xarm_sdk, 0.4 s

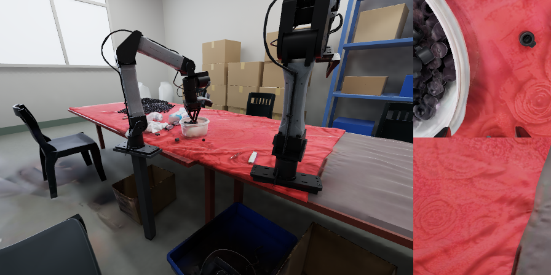R 283 -349 322, 48 -2 -88, 0 -100 3, 98. L 235 140 117, 14 -3 -99, -73 -68 -8, 36. Camera -543 -280 331, 86 38 -34, 41 -91 -1
right.set_servo_cartesian([282.9, -349.3, 321.7, 178.2, -28.9, 0.9])
right.set_gripper_position(848)
left.set_servo_cartesian([235.0, 139.9, 116.7, -175.2, -6.4, -47.8])
left.set_gripper_position(310)

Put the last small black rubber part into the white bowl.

right.set_servo_cartesian([282.8, -349.2, 321.8, 178.2, -28.9, 0.9])
right.set_gripper_position(850)
left.set_servo_cartesian([210.9, 105.9, 101.1, -175.2, -19.5, -25.8])
left.set_gripper_position(315)
